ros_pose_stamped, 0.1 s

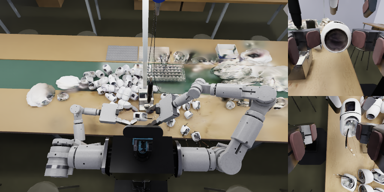R 331 -45 242, 2 52 -85, 100 -2 1, 101. L 380 41 184, -4 -100 -7, -100 4 2, 46. Camera -190 8 1415, 52 -1 -85, 2 -100 2
right_pose: {position: {x: 0.3310, y: -0.0454, z: 0.2420}, orientation: {x: -0.687, y: -0.674, z: -0.198, w: 0.186}}
right_gripper: {position: 0.1010}
left_pose: {position: {x: 0.3802, y: 0.0413, z: 0.1841}, orientation: {x: 0.512, y: -0.522, z: 0.468, w: 0.497}}
left_gripper: {position: 0.0463}

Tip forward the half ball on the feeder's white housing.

right_pose: {position: {x: 0.3256, y: -0.0437, z: 0.2431}, orientation: {x: -0.665, y: -0.691, z: -0.196, w: 0.206}}
left_pose: {position: {x: 0.3767, y: 0.0424, z: 0.1822}, orientation: {x: 0.524, y: -0.488, z: 0.493, w: 0.494}}
left_gripper: {position: 0.0312}
